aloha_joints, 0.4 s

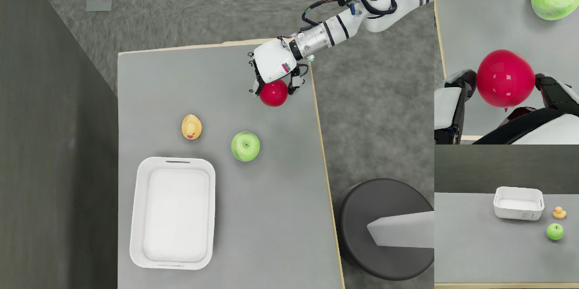R joints -96 -36 -22 112 4 6 75, 310 -156 120, -1 14 -99, 100 -1 -1, 73, tips 26 21 157, 23 119 166, 3 66 88, -17 69 81, -37 69 77. Camera 495 216 961, -2 -27 -96, -100 9 0
[-1.669, -0.625, -0.384, 1.950, 0.070, 0.096, 1.317, 0.77, 0.026, 0.021, 0.157, 0.023, 0.119, 0.166, 0.003, 0.066, 0.088, -0.017, 0.069, 0.081, -0.037, 0.069, 0.077]

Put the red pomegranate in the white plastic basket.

[-1.919, -0.511, -0.073, 2.068, 0.152, -0.094, 1.413, 0.30, 0.026, 0.021, 0.157, 0.023, 0.119, 0.166, 0.003, 0.066, 0.088, -0.017, 0.069, 0.081, -0.037, 0.069, 0.077]
